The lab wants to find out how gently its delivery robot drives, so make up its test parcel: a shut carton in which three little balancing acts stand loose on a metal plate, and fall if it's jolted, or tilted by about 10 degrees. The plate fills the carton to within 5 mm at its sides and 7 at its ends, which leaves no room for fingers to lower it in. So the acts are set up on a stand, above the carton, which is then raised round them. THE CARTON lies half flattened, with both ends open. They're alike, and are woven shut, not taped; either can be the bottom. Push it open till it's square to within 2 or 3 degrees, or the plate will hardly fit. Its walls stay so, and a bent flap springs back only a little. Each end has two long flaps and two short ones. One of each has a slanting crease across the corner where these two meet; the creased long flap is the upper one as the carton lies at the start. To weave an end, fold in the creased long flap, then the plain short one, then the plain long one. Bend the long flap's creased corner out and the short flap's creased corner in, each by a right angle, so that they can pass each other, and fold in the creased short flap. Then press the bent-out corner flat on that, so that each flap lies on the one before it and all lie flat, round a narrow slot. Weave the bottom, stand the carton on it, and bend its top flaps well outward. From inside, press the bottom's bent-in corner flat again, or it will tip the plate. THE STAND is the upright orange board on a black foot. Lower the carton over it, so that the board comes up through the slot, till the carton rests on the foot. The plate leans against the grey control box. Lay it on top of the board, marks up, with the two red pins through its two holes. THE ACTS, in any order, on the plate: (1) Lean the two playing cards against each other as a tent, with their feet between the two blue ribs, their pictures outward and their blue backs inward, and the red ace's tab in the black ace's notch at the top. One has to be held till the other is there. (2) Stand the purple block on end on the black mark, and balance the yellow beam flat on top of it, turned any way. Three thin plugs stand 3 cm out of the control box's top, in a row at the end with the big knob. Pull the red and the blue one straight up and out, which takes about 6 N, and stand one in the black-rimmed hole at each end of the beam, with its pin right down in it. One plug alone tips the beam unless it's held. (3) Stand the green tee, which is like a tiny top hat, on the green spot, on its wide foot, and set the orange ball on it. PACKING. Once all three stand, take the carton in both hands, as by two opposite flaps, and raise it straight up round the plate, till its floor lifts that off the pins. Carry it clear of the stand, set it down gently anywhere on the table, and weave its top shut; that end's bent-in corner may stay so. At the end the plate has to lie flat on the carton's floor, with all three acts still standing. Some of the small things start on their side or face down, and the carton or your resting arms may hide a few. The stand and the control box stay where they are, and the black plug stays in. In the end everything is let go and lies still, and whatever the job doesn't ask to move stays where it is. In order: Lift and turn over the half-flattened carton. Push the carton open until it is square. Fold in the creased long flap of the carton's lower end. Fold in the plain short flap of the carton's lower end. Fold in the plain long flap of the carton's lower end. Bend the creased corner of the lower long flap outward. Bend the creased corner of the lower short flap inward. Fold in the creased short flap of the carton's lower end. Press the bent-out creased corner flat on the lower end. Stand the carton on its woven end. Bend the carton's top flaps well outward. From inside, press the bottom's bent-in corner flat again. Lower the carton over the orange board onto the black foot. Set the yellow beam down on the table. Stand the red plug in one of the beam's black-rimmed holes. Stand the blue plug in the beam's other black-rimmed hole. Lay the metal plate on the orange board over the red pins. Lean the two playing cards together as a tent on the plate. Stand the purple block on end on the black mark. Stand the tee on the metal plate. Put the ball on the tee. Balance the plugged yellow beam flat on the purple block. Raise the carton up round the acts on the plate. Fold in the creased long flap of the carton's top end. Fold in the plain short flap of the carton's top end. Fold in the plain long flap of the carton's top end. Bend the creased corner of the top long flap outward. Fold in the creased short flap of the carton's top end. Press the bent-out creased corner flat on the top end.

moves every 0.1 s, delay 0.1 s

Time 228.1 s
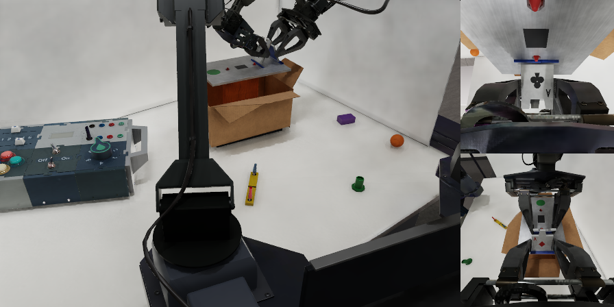C534 R528594508430561464456504590043 L518593503569564534457499590043

hold
hold
hold
hold
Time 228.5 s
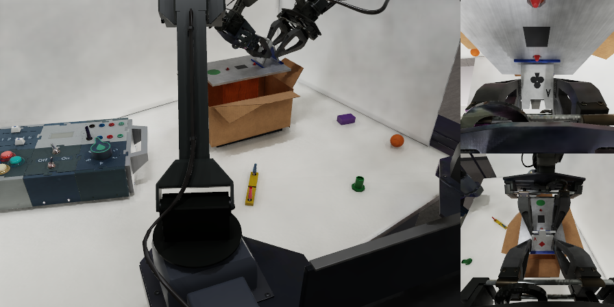C534 R528595508430561464456504590043 L519593503570564533457499590043

R500501502 L500501500500501499490
R500503503501500498490 L500502501
R500501503 L500503500
hold
R500500500500501500515 L499500500501501500516
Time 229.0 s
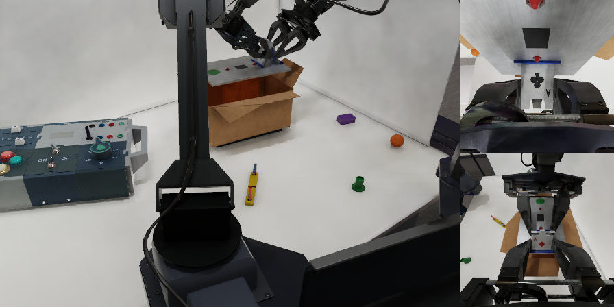C534 R528595508431562464456503590043 L519594503570563533458500591043

R499500500499501500515 L499500500501500500516
R500499500499500500511 L499500500500500500511
hold
hold
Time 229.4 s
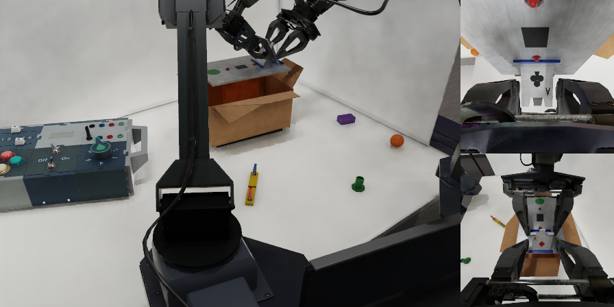C534 R528595508430562464456503590057 L519594503571563533458499591057

hold
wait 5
R507495504 L492494497
R515488508 L484488494
R525475513501501499500 L473473490500498500500
